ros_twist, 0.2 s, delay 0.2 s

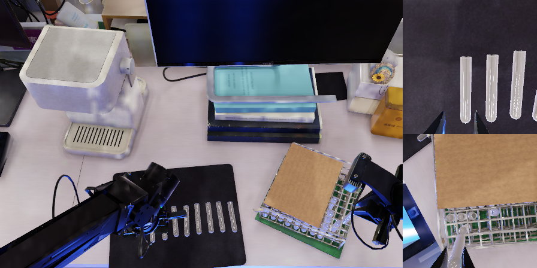R 292 -265 160, 20 48 -86, 87 -49 -7, 10. L 296 151 55, 24 6 -97, 15 -99 -3, 22. Camera 3 -1 866, 54 4 -84, 2 -100 -4

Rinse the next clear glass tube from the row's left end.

right_twist: {linear: {x: 0.000, y: -0.002, z: -0.008}, angular: {x: -0.06, y: -0.03, z: 0.03}}
right_gripper: {position: 0.005}
left_twist: {linear: {x: -0.002, y: 0.001, z: 0.001}, angular: {x: 0.00, y: 0.00, z: 0.00}}
left_gripper: {position: 0.021}
